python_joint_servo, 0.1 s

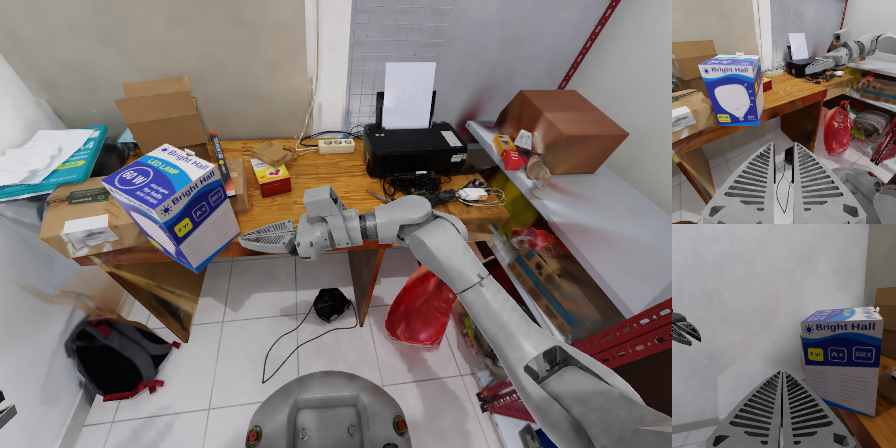R joints -44 -20 -24 -110 14 -28 59, 415 170 235, 6 97 -22, 99 -8 -12, 0. L joints 134 17 -58 -105 -47 -22 -73, 140 454 232, 76 -48 -44, -54 -84 0, 24. Base. Head -4 48. Camera 56 22 679, 67 -7 -74, -6 -100 4
right.servo_j([-0.776, -0.356, -0.411, -1.921, 0.246, -0.492, 1.037])
right.gripper.move(0.000)
left.servo_j([2.333, 0.303, -1.017, -1.831, -0.817, -0.381, -1.274])
left.gripper.move(0.024)
base.move(0.000, 0.000, 0.000)
head.move(-0.071, 0.841)

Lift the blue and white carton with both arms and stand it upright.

base.move(0.010, 0.001, 0.000)
